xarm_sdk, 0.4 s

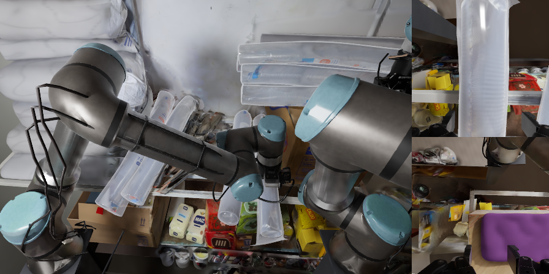R 307 -567 348, 0 0 -100, 4 100 0, 51. L 217 -220 63, 13 -12 -99, 11 99 -10, 88. Camera -344 -12 771, 76 1 -65, 1 -100 -1
right.set_servo_cartesian([307.2, -566.8, 347.7, -179.8, 0.2, 177.9])
right.set_gripper_position(499)
left.set_servo_cartesian([216.6, -219.8, 62.6, -174.0, 7.9, 174.4])
left.set_gripper_position(850)

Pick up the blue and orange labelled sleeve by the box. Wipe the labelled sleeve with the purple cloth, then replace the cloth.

right.set_servo_cartesian([307.1, -566.9, 347.7, -179.8, 0.2, 177.9])
right.set_gripper_position(496)
left.set_servo_cartesian([180.7, -164.6, 130.0, -174.1, 8.0, 174.4])
